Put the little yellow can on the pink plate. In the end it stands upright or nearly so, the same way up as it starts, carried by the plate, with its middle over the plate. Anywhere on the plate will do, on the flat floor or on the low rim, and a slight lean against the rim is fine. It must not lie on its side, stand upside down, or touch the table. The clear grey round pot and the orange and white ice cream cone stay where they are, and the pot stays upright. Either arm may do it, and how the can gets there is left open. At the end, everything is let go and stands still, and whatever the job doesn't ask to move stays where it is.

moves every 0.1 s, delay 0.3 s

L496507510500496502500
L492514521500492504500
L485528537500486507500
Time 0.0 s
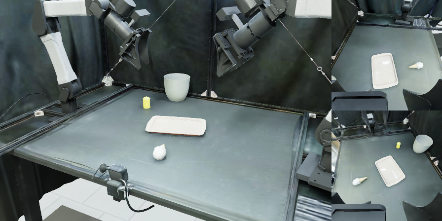C522 R544564479442567547562499579075 L478568517571566477468501405073

L480544551501481511500
L477554557501478514500
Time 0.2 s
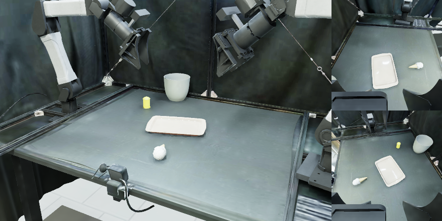C522 R544564479442567547562499579075 L478568518572566477469501405073

L477556557500477515500
L477556557500477515500
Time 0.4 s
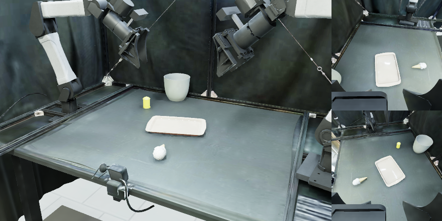C522 R544564479442567547562499579075 L476570524573566482475500403073

L477556555500477514500
L479557553499478514500
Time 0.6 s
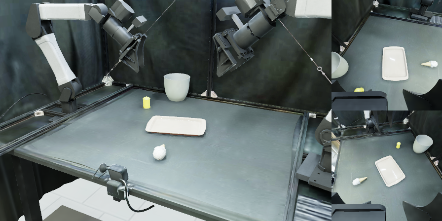C522 R544564479442567547562499579075 L473576533571570491487500401073

L480557552499478514500
L485554544499483512500
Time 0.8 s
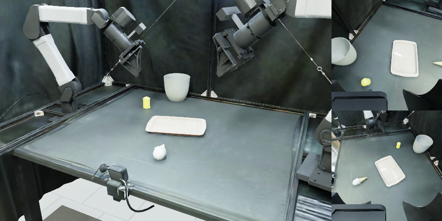C522 R544564479442567547562499579075 L470584543567575500500499400073

L488553534499488511500
L491547521499494510500
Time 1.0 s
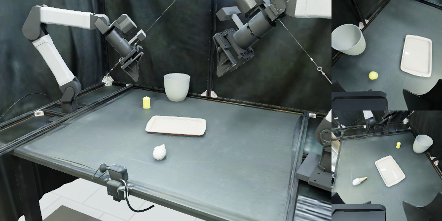C522 R544564479442567547562499579075 L467590552562578508513500401073

L493540511498498508500
L493530504498500507500
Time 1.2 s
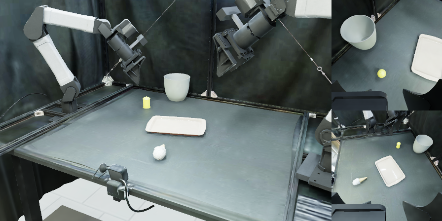C522 R544564479442567547562499579075 L467596559559579514523500403073

L490524501498500507500
L490520498498501506500
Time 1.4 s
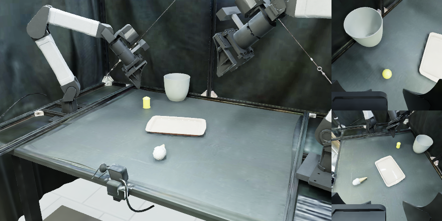C522 R544564479442567547562499579075 L467601563557580516526501404073

L490519498498500506500
L490519498498500506500
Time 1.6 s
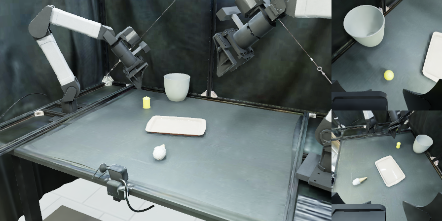C522 R544564479442567547562499579075 L467603564557580517527501404073

L490519498497500506500
L492516498498500505500
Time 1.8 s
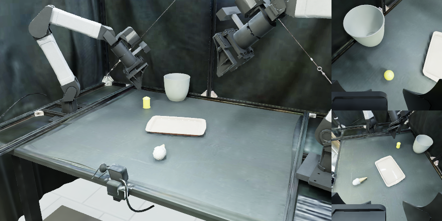C522 R544564479442567547562499579075 L467603564557581517526502404073

L495509499498500503500
L498504499
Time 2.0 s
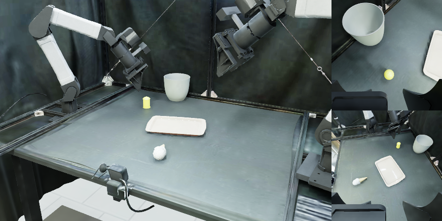C522 R544564479442567547562499579075 L466604564556582517526502404073

hold
hold
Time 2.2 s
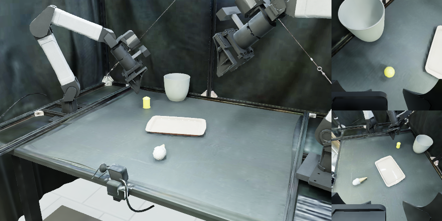C522 R544564479442567547562499579075 L465607564553583516527501404073

hold
hold
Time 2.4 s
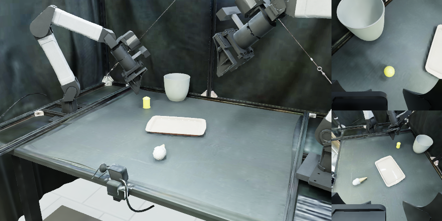C522 R544564479442567547562499579075 L465607564553583515527501404073

hold
L508509501
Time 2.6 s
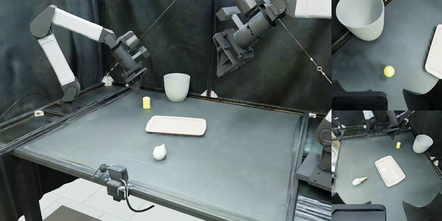C522 R544564479442567547562499579075 L465608563553584515526500404073

L517518501
L522528501
L522533500500501503500
L519529500
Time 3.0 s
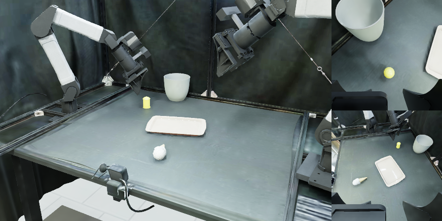C522 R544563479442567547562499579075 L467609564554583515526500404073

L516524500
L512515499
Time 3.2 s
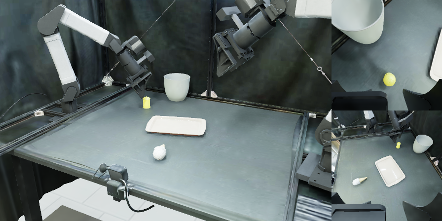C522 R544563479442567547562499579075 L471614565553583515526500404073

L509511499
L505505498
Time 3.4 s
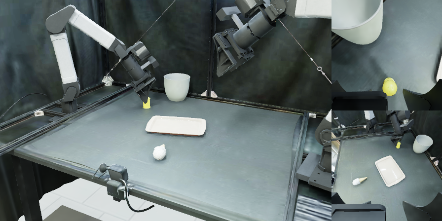C522 R544563479442567547562499579075 L474619566552584514526500403073

L503502497
L502500497
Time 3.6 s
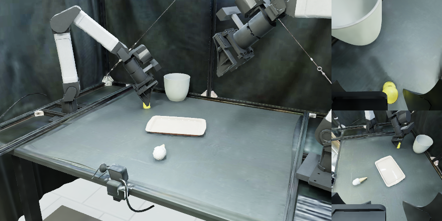C522 R544563479442567547562499579075 L476622566552584514526500403073

L502499497
L502499497
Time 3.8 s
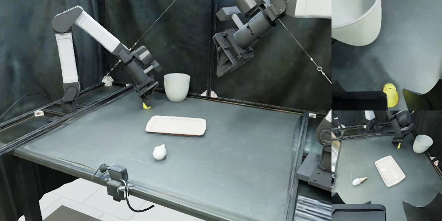C522 R544563479442567547562499579075 L476623566552584514526500403073

L502499497
L502499498
hold
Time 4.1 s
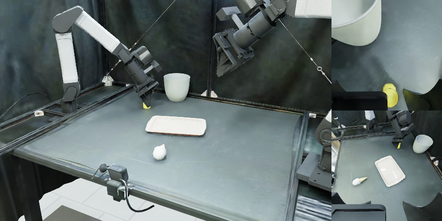C522 R544563479442567547562499579075 L476623566552584514526500403073

hold
hold
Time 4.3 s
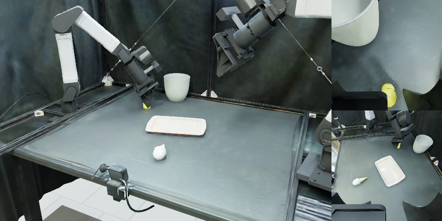C522 R544563479442567547562499579075 L476623565552584514525500403073

hold
hold
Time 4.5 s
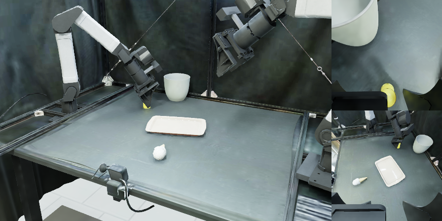C522 R544563479442567547562499579075 L476623565552584514525500403073

L501499501500500499460
L501499501500500499460
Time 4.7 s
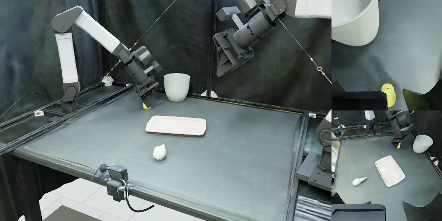C522 R544563479442567547562499579075 L476623565552584514526501403073

L500500500500500500460
L500500500500500500464
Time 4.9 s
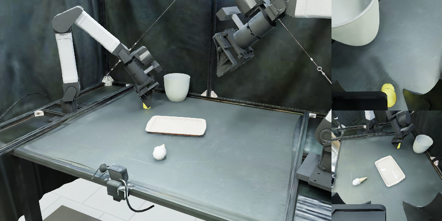C522 R544563479442567547562499579075 L476623565552584514526501403066

L500500500500500500472
L500500500500500500472
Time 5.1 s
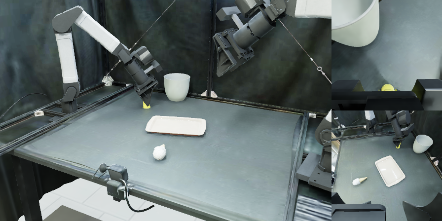C522 R544563479442567547562499579075 L477623565552584515526501403033

L500500500500500500472
hold
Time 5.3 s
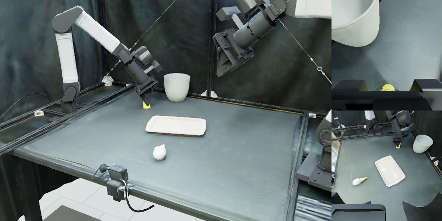C522 R544563479442567547562499579075 L477623566552584515526501403029

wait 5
L502490495
L505480490
L516471474500506499490
L531462461500511496490
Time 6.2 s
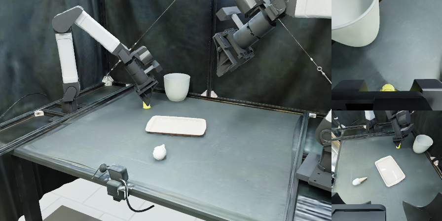C522 R544563479442567547562499579075 L477623565552584515526501403029

L543462449500516493490
L545469442500518494490
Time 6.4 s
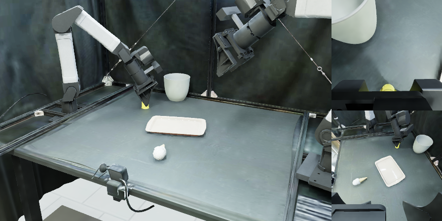C522 R544563479442567547562499579075 L475623563548587513525501403029

L541483438500519498490
L540490437500519499490
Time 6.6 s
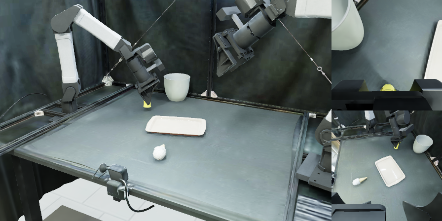C522 R544563479442567547562499579075 L480617555551586509517501401029

L541494436500519498490
L541496436500519498490
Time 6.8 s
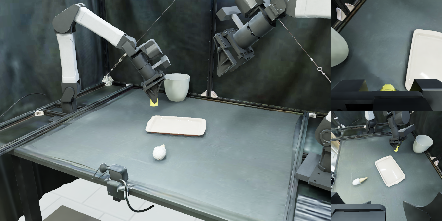C522 R544563479442567547562499579075 L488613545554584503505501400029

L536500444500518498490
L531504453500516498490
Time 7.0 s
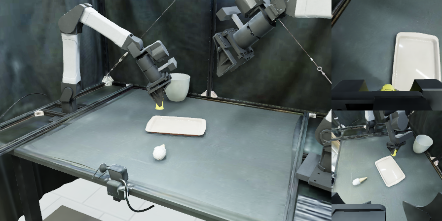C522 R544563479442567547562499579075 L494613535553585497494501400029

L521507470499511498490
L515507480499507498490
